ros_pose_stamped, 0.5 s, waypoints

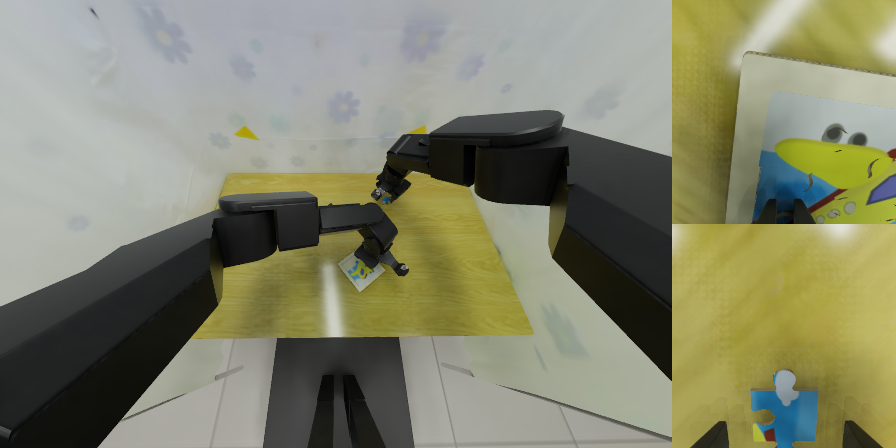R 658 -178 30, 0 -1 -100, 73 68 0, 45. L 418 -87 17, -1 2 -100, -73 68 2, 6. Base. Camera 218 25 596, 49 -1 -87, 0 -100 1
right_pose: {position: {x: 0.6578, y: -0.1779, z: 0.0305}, orientation: {x: 0.399, y: 0.917, z: -0.003, w: 0.003}}
right_gripper: {position: 0.0455}
left_pose: {position: {x: 0.4176, y: -0.0868, z: 0.0165}, orientation: {x: 0.400, y: -0.916, z: -0.011, w: 0.001}}
left_gripper: {position: 0.0064}
base: {forward: 0.0000, left: 0.0000, turn_left: 0.000}

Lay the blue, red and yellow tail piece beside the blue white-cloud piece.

right_pose: {position: {x: 0.6578, y: -0.1781, z: 0.0305}, orientation: {x: 0.399, y: 0.917, z: -0.004, w: 0.004}}
right_gripper: {position: 0.0463}
left_pose: {position: {x: 0.4118, y: -0.0853, z: 0.0291}, orientation: {x: 0.397, y: -0.918, z: -0.019, w: 0.002}}
left_gripper: {position: 0.0030}
